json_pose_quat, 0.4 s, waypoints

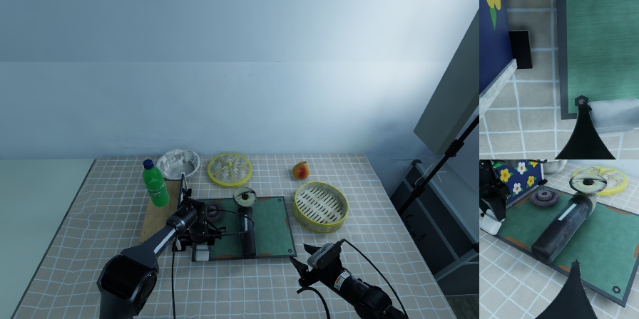R 209 -158 205, 75 51 -43, 56 -83 0, 54. L 306 146 82, -2 -3 -100, -5 -100 3, 46. Camera -109 44 925, 70 -4 -71, -4 -100 1
{"right": {"position": [0.209, -0.158, 0.205], "rotation": [0.155, -0.808, -0.251, -0.510], "gripper": 0.054}, "left": {"position": [0.306, 0.146, 0.082], "rotation": [0.014, 1.000, -0.023, -0.012], "gripper": 0.046}}

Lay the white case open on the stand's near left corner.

{"right": {"gripper": 0.055}, "left": {"position": [0.320, 0.146, 0.077], "rotation": [0.000, 0.999, -0.045, 0.007], "gripper": 0.000}}
